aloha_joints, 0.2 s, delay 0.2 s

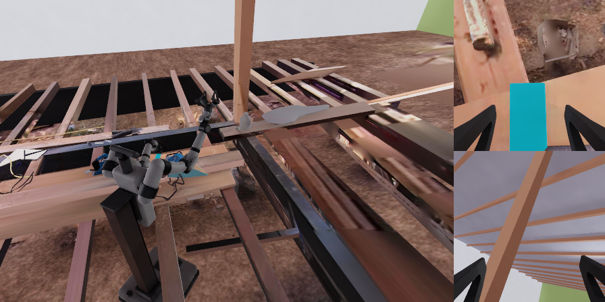R joints -48 -7 14 -83 -14 -17 -7, 686 -168 695, 57 15 81, -16 -94 28, 89. L joints -24 -7 32 -79 -10 66 1, 641 373 49, 51 25 -83, 45 -89 1, 64. Torso joints 708. Base. Camera -643 -937 1321, 73 35 -59, 44 -90 0
[-0.424, -0.117, 0.552, -1.371, -0.166, 1.157, 0.022, 0.72, -0.830, -0.119, 0.244, -1.453, -0.248, -0.298, -0.116, 0.99, 0.708, 0.000, 0.000, 0.000]

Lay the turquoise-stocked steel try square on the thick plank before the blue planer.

[-0.460, -0.139, 0.603, -1.312, -0.244, 1.126, 0.005, 0.73, -0.830, -0.119, 0.244, -1.453, -0.248, -0.298, -0.116, 0.99, 0.708, 0.000, 0.000, 0.000]
